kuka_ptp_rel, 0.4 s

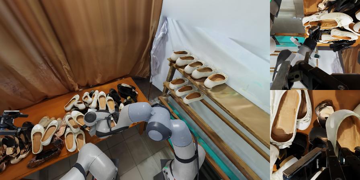R joints 43 36 29 -94 -47 145 52, 316 440 169, 31 32 -89, -73 69 0, 9. L joints -37 -63 72 -85 14 63 89, 174 693 465, 36 -61 -71, 86 51 0, 88. Camera -129 70 1092, 68 -2 -73, 0 -100 3

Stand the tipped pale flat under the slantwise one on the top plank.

R: PTP_REL {A1 -3.71, A2 -12.52, A3 1.95, A4 -9.09, A5 8.65, A6 -4.83, A7 6.36}
R: GRIP(0.0)
